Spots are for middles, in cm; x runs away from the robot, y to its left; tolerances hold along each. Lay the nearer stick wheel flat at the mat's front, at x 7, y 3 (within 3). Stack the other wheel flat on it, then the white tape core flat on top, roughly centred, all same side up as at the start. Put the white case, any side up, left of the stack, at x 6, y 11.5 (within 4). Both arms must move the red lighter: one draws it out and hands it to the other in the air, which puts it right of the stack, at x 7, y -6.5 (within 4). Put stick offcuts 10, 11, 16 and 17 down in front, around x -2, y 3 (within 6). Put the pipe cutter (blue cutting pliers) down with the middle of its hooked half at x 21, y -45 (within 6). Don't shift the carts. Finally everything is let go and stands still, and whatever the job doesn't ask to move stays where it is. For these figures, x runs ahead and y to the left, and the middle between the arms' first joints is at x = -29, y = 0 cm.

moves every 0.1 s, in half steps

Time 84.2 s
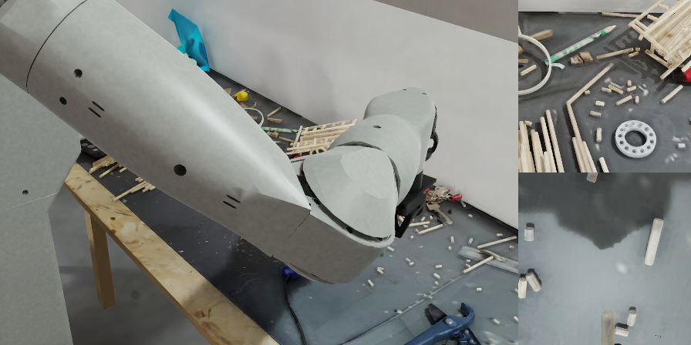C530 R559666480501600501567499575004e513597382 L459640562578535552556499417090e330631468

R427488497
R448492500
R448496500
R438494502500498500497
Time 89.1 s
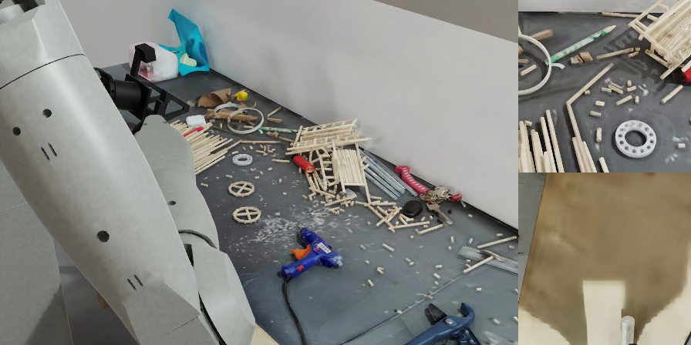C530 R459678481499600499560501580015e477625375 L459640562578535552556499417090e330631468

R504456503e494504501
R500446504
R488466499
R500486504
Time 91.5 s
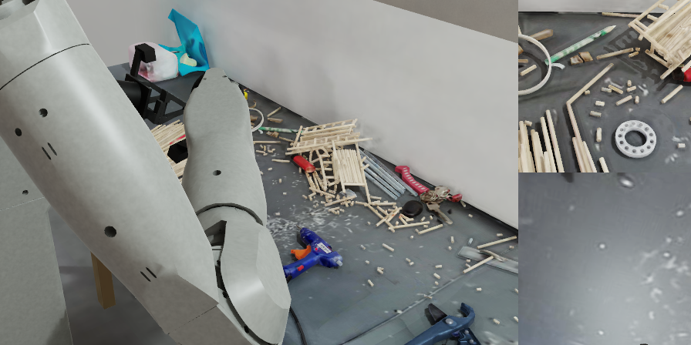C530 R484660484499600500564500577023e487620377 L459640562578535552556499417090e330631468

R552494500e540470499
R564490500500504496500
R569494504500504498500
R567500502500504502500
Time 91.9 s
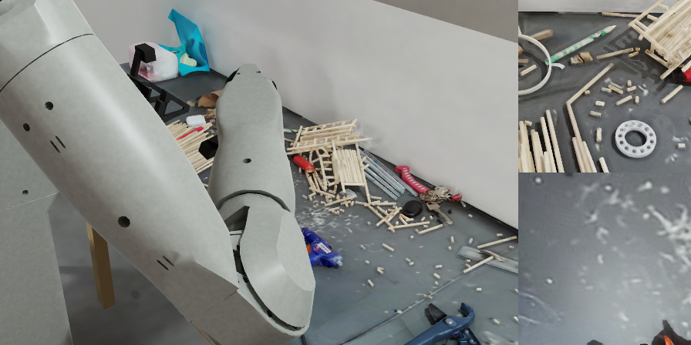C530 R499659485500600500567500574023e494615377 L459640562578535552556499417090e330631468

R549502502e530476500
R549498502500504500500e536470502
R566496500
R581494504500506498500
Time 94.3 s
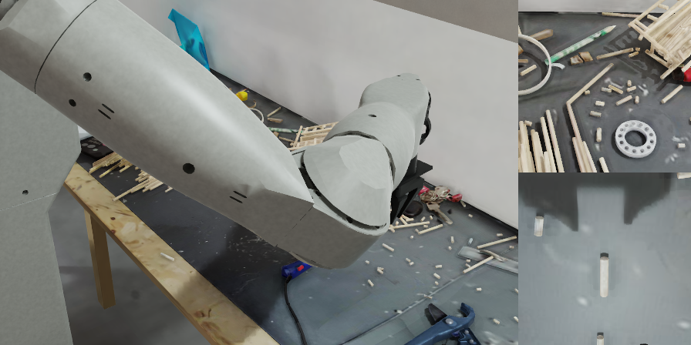C530 R558664488501600500576499564023e513598390 L459640562578535552556499417090e330631468

R496520500
R502514500
R498516500
R496516502
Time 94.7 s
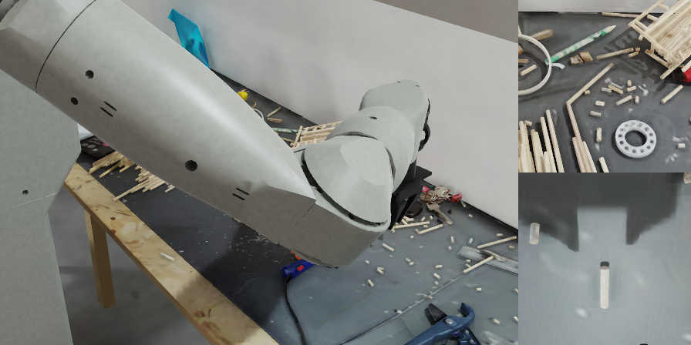C530 R558667488501600500576500565023e514598391 L459640562578535552556499417090e330631468

R494518503
R492516501
R492512499
R494508499
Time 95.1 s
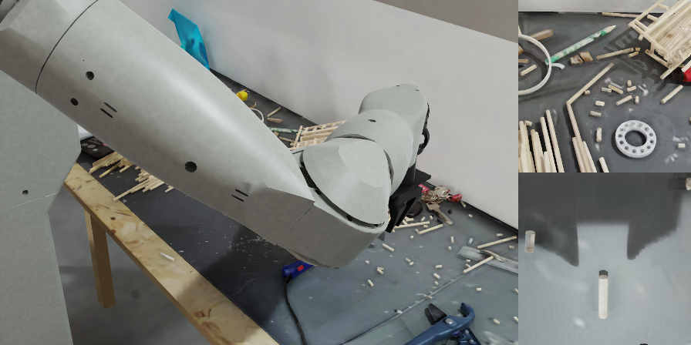C530 R558669489501600500576500565023e513599391 L459640562578535552556499417090e330631468

R494504501
R494504501
R496504500
hold
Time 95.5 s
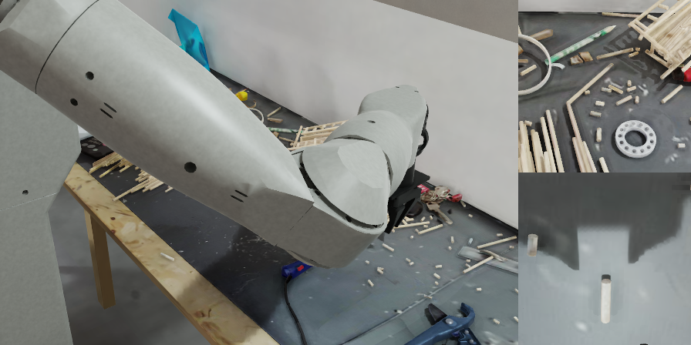C530 R558669489500600500576500565023e513599391 L459640562578535552556499417090e330631468

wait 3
R500506500
R500514500
R500526500500502500500
R498536500
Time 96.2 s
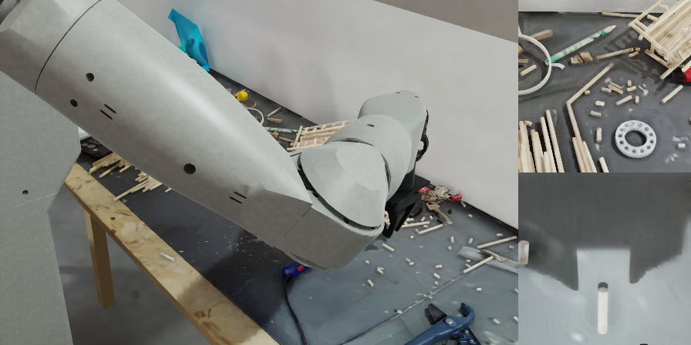C530 R558672489501600500577499564023e512600392 L459640562578535552556499417090e330631468

R498536500
R498532500
R498524500
R498520502
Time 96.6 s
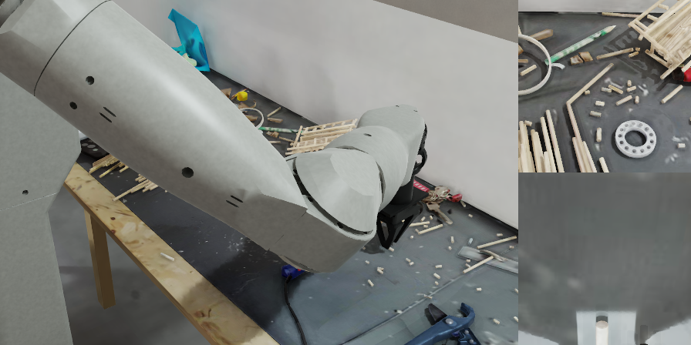C530 R558678489500600500577500564023e511602393 L459640562578535552556499417090e330631468

R500512500500502500477
R500506500500502500477
R500502500500500500490
hold
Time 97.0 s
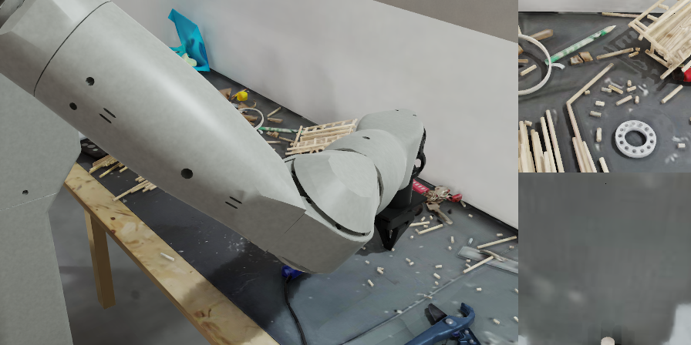C530 R558679489500600500577500564004e510603394 L459640562578535552556499417090e330631468

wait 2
R500490502
R500480500
R502462498
R502446498
R508460497
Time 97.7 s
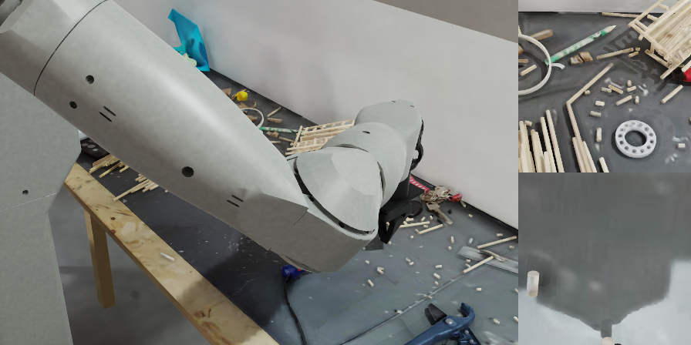C530 R556674489499600500576501565004e511602393 L459640562578535552556499417090e330631468

R512478499
R504494498
R501500496
R501502494
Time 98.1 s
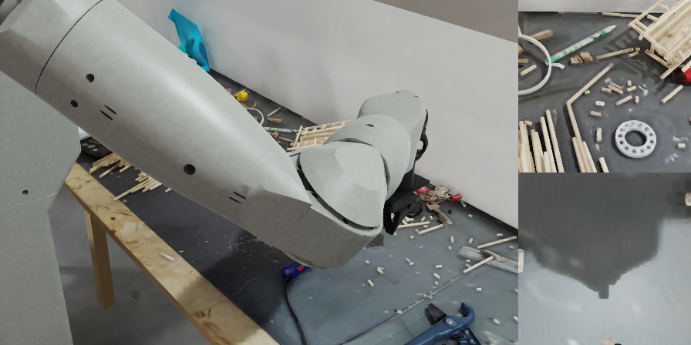C530 R558672490501600501577499564004e512600392 L459640562578535552556499417090e330631468

hold
hold
hold
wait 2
R490494501
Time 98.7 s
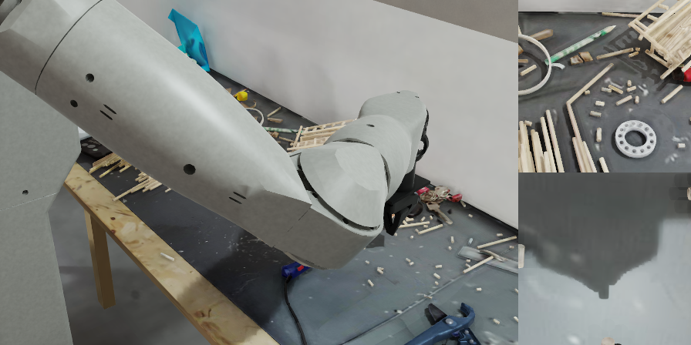C530 R558672489500600500577499564004e512600392 L459640562578535552556499417090e330631468

R480490500
R458480501500498500497
R440474503500496500497
R452482502
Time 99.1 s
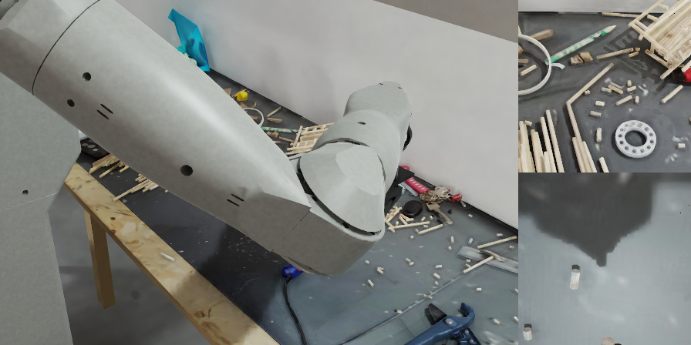C530 R550667490500600501576500565004e512600389 L459640562578535552556499417090e330631468

R450488500500496500497
R439488499500496500497
R427488497
R450492502500496500497
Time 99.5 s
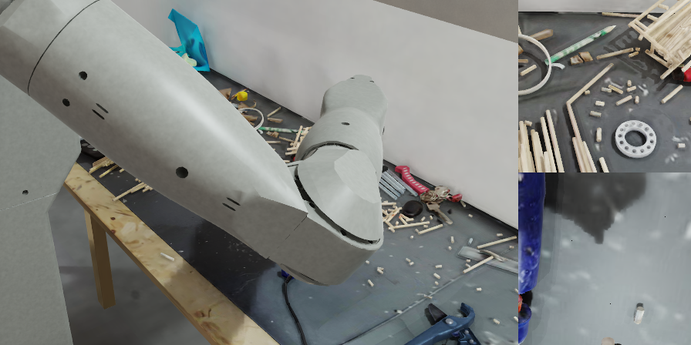C530 R540665490500600500575500566004e511600386 L459640562578535552556499417090e330631468

R450496502500494500497
R440494503e501496488
R430496501500496500497e498498486
R450494504
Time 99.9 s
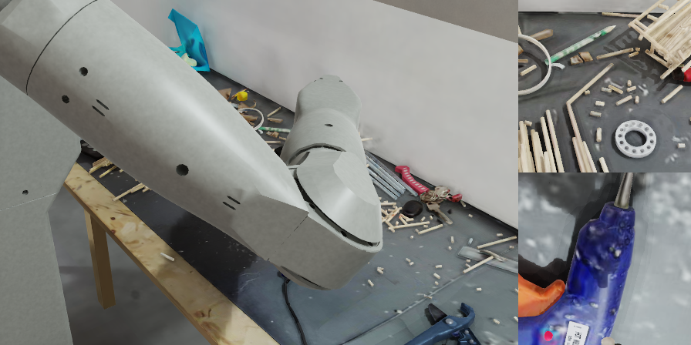C530 R525665490499600499572501569004e510601384 L459640562578535552556499417090e330631468

R454494506502496500497
R442496505502496498497
R428498503500494498497
R440502501500494502497
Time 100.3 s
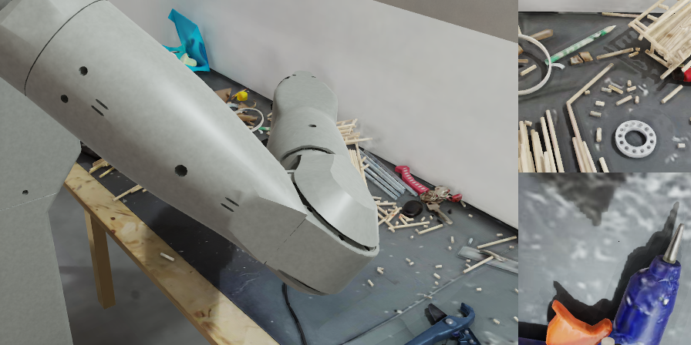C530 R517664490501600500571499570004e510601383 L459640562578535552556499417090e330631468

R446502503
R438498506502496500497
R426498507502494500497
R440498507
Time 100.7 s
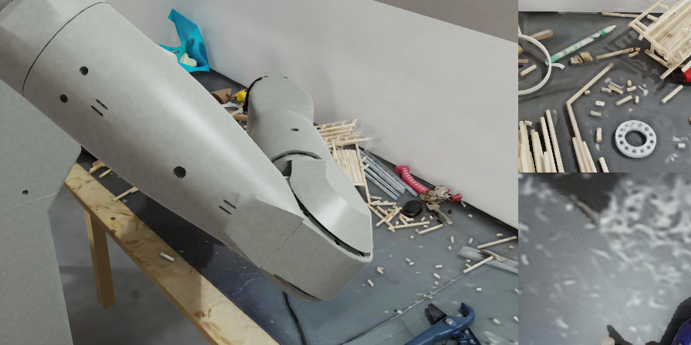C530 R504664490501600500569499572004e508603382 L459640562578535552556499417090e330631468

R442500507500496502497
R436498506500496498497
R427496509502494498497
R441496509502494502497e485518510
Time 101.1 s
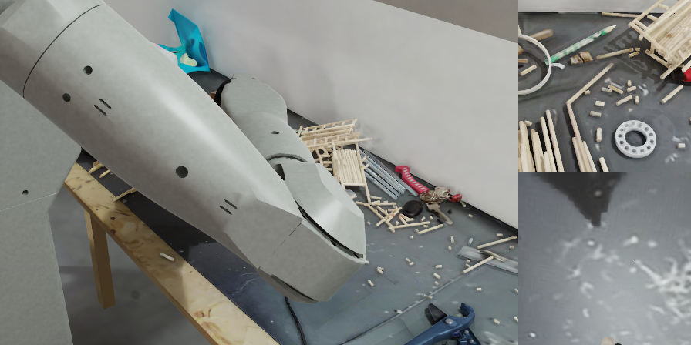C530 R492664491501600500567499574004e506605384 L459640562578535552556499417090e330631468

R445496511502496502497e483520512
R436498508500496500497
R424500505500494502497
R434500508502494504497
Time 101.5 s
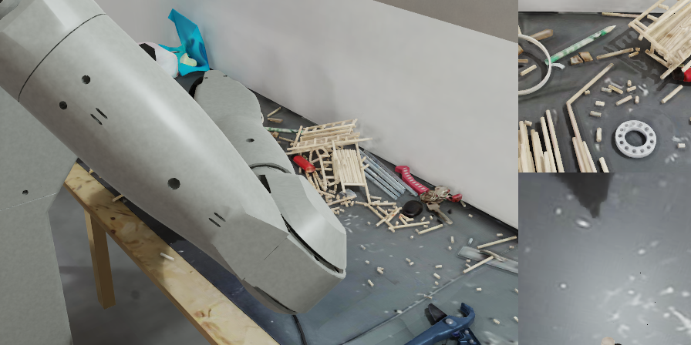C530 R481664492501600500565499576004e501611386 L459640562578535552556499417090e330631468

R432502504
R432500504500496500497
R418502506
R428502505501494506497
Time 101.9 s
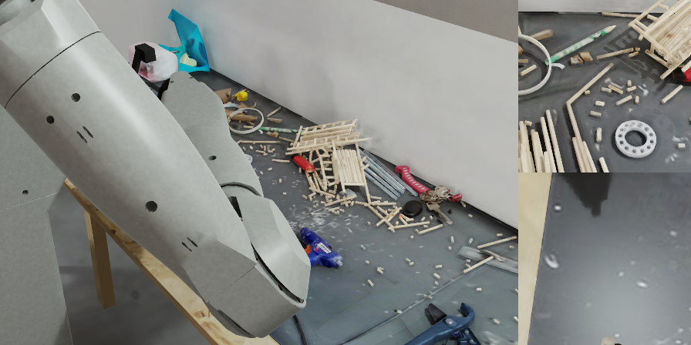C530 R469665492501600499564500577004e492619387 L459640562578535552556499417090e330631468

R432508506502494504497
R438510506502494500497
R430512507502494500497
R440508507
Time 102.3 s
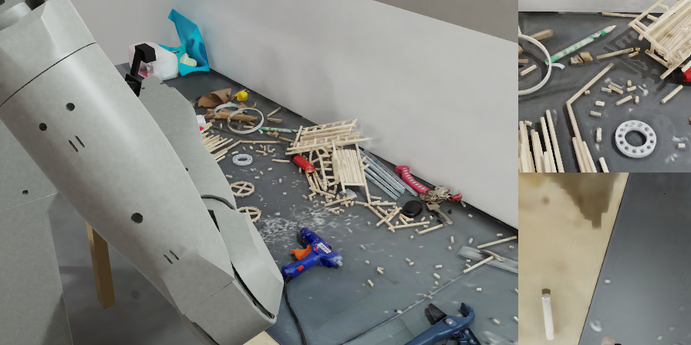C530 R458667492501600501561499579004e485624388 L459640562578535552556499417090e330631468

R452530502
R468552504
R478542505
R486530500e451524494
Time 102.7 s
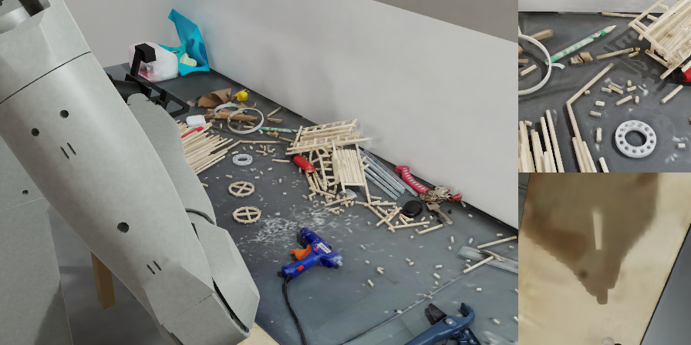C530 R453674492501600500561499579004e478628388 L459640562578535552556499417090e330631468

R494522501e449524492
R488522501
R484524498
R496520502
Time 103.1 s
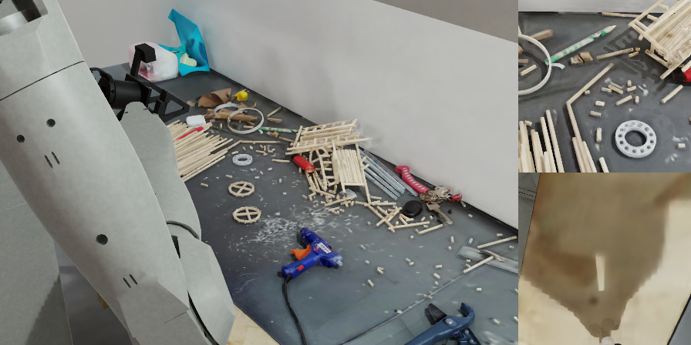C530 R451678492501600500561499579004e471631386 L459640562578535552556499417090e330631468

R499518504e455518497
R499510504500500500514e459516497
R486506500500500502513
R482504498499498504510
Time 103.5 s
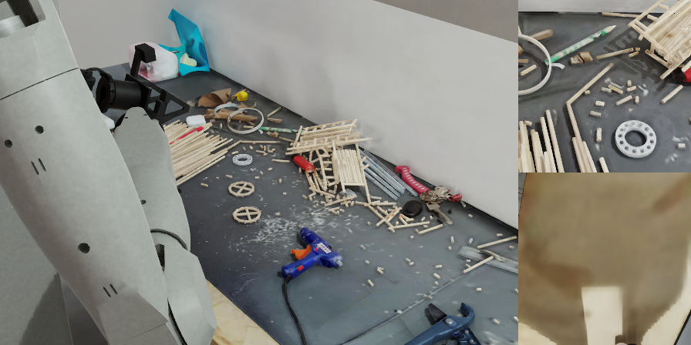C530 R452680493501600501561499580015e466633386 L459640562578535552556499417090e330631468

R496500502
hold
hold
R498494502
R498490502
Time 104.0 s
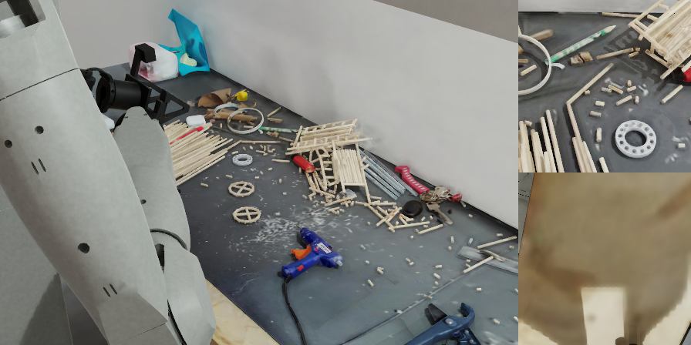C530 R451680493500600500561500579015e466633386 L459640562578535552556499417090e330631468

R500480500
R502472502e478508501
R504456503e546484510
R497446504
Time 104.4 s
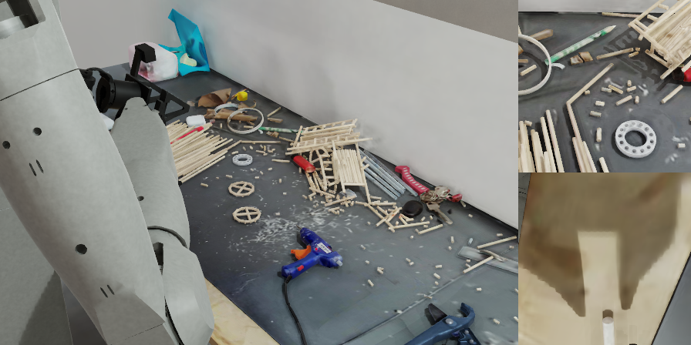C530 R449675493499600499561501579015e467632387 L459640562578535552556499417090e330631468

R498456500e605456519
R533466504501500494500e576466513
R535482506503502492500e541480505
R515494504
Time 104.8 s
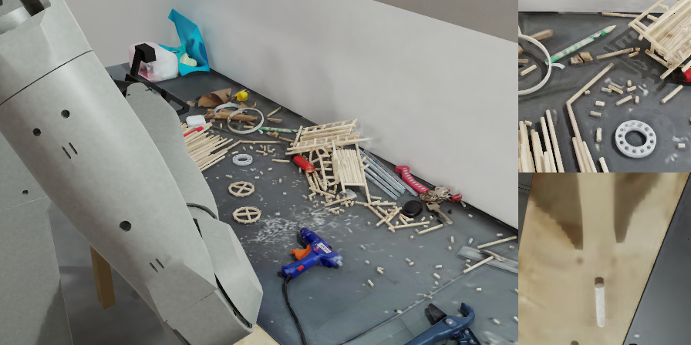C530 R453670493501600500561499579015e479627389 L459640562578535552556499417090e330631468

R493504495
R494502497
hold
hold
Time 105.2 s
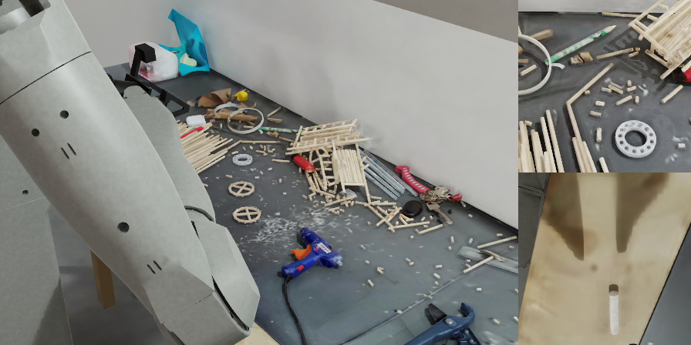C530 R452671493500600500561500580015e479628389 L459640562578535552556499417090e330631468

hold
R510494497502500502531 L502502498500502502485
R519488494502500504531 L505502495500506504485
R540478483505502505518 L511504489503512510494
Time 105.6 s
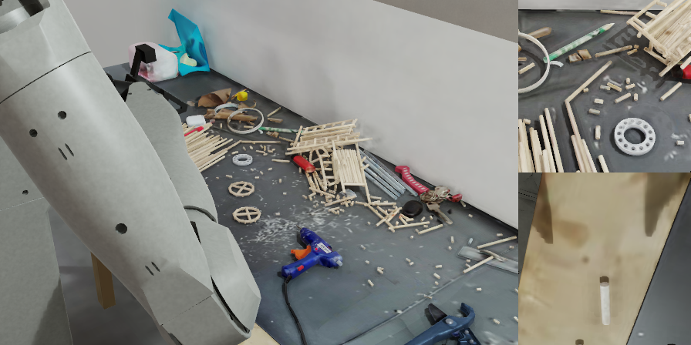C530 R454668493498600502561500579044e479627387 L459641562578536551555500416074e330631470

R555474473507504507500e492494449 L514506484506518515500
R543482475505502505500e487498457 L513500488505514511500
R535490472503502508500 L513498492505512509500
R535482472503500512500 L516502486506516513500
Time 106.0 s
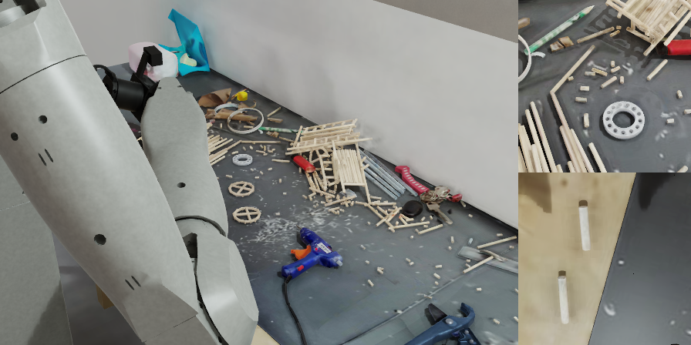C530 R462664489493600506563500578045e478626380 L461642560579541546548506412074e327631476

R559470473509502509500 L521504477506520515500
R549484476 L511500493507514509500
R543488475502502504500 L509500493505512509500
R541486473505500509500 L512506484504516514500
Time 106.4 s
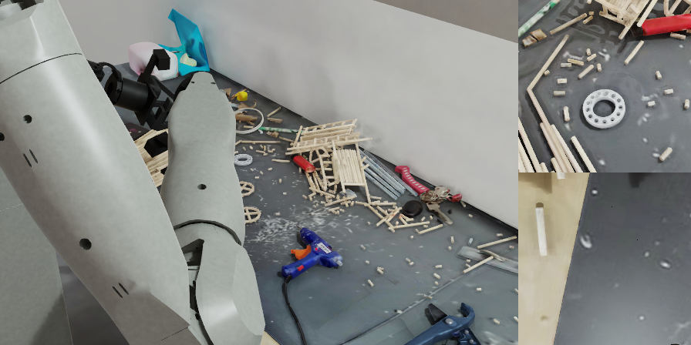C530 R473658485487598512564499577045e480622372 L464644556580548537535513407074e325632486

R559478471509502511500e522470453 L520504479506520515500
R549490474502504504500e528468464 L513498494507514509500
R549492472500502504500 L511498495505512509500
R554484479507502507500 L512506484506516513500
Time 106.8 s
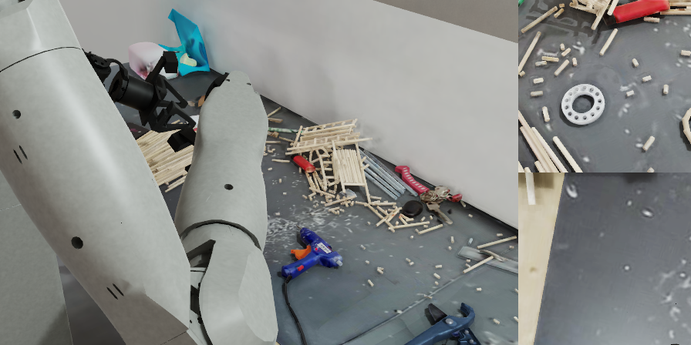C530 R482654481482597518565498576045e483618365 L467645553579553530524518405074e324632495

R569480473509504509500 L517508478506520515500
R545496472e524466467 L512500497505512509500
R541502473503500506500e526464469 L512498499505512509500
R553492471505500509500 L514506486506516513500
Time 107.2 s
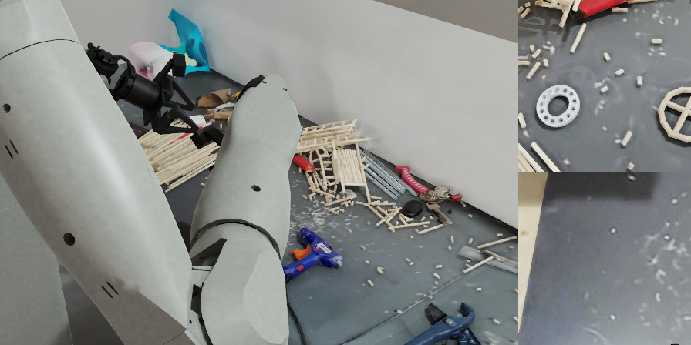C530 R489652477476595521565499576045e486613359 L469645550578557524514521403074e325631503

R583482472507504507500 L518506482506520515500
R553498475 L510500497505512509500
R543498477503502506500e517472476 L510500499507512509500
R547496474507502509500e517468472 L513506488506516515500
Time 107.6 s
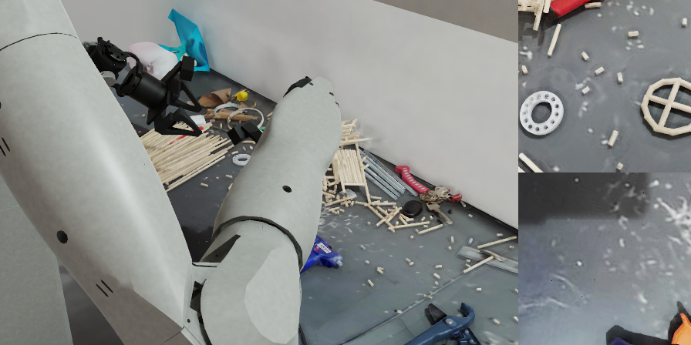C530 R502649473471591528567499574045e489608355 L472646546575564517500526403074e327630515

R571488467507504507500 L516512480504520518500
R561496474 L514496502507512509500
R550498478503502506500 L512498503507510509500
R550492478507500511500 L511506491506514513500e522494546
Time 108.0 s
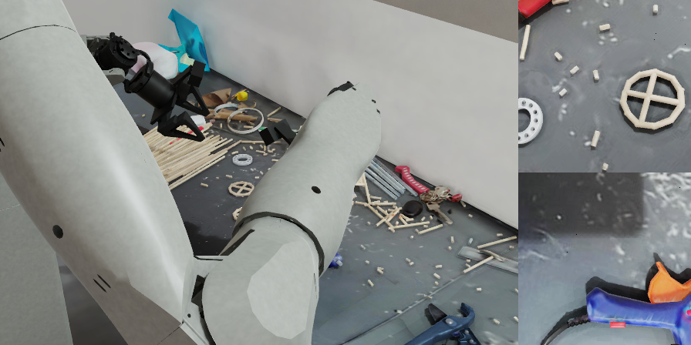C530 R514646469468589533568498573045e491604351 L474647543570570511487528405074e330628525

R565488472509504511500 L514512482506520515500
R553496475502504504500e514474484 L514500498507512509500
R545500474501502506500e516472486 L512498503507512511500
R553492473505500507500 L513504492506516513500
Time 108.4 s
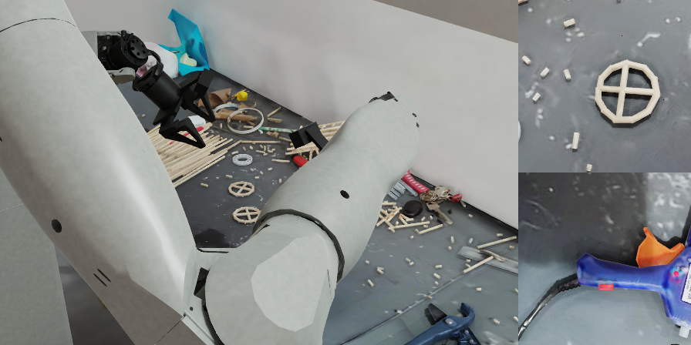C530 R522646464463586535570500572045e492601349 L476648541565575507475530408074e334627532

R571480475509504507500 L518506486504516516500
R566488476507504505500 L525506477506520517500e560526482
R546494478505502505500 L532506466506524519500
R523498489e513482494 L533504474507528521500
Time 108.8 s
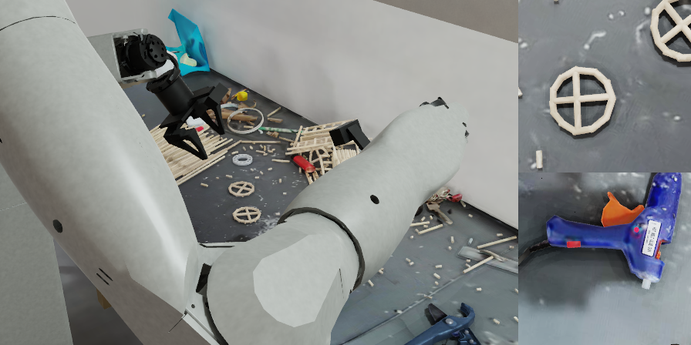C530 R535642461461582542572499570045e494599349 L479651534554584499456527414074e344631530

R507500495e513480494 L533500490511528521500
R508496497 L530500494513526521500
R508494499 L529502492513528523500e576488547
R504494500 L531504486511528523500e581492532
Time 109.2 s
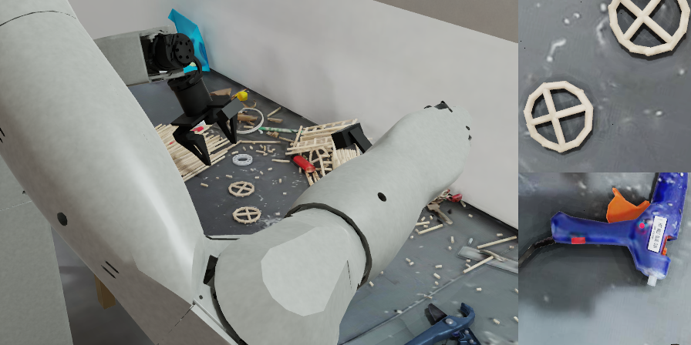C530 R535643460460582541571500570045e496597348 L483654530536593496434523429074e359627543

R502498500 L536502479509528521500
L533500476507528521500
Re509486495 L531500486511528521500
Re511484495 L531500492513528521500e582480524
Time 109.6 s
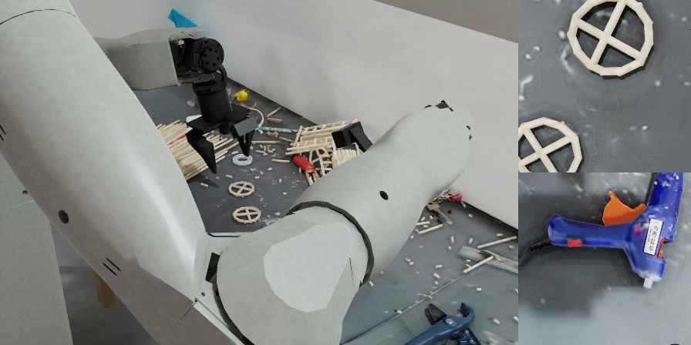C530 R535643460460582541571500570045e496596348 L488656524519598495417513445074e374624550

R505496495 L529498490511528521500e581480518
L528500484509528521500
L520504483507528523500
R496502500 L529508486506518513500
